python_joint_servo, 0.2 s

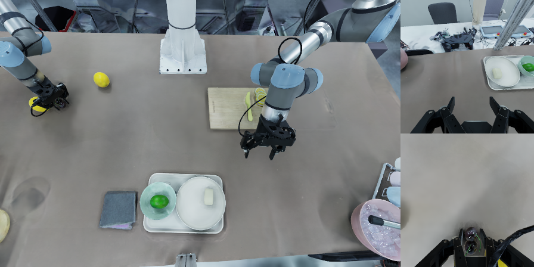R joints 41 -108 103 -49 117 11, 328 -585 19, 1 0 -100, 73 -68 1, 47. L joints -49 -122 -91 -113 -99 -53, 671 260 171, 49 -6 -87, -12 -99 0, 87. Camera 857 2 808, -41 8 -91, 6 100 6
right.servo_j([0.724, -1.883, 1.802, -0.851, 2.045, 0.187])
right.gripper.move(0.047)
left.servo_j([-0.848, -2.124, -1.581, -1.980, -1.733, -0.917])
left.gripper.move(0.087)

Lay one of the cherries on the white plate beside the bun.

right.gripper.move(0.046)
left.servo_j([-0.862, -2.080, -1.624, -1.978, -1.744, -0.909])
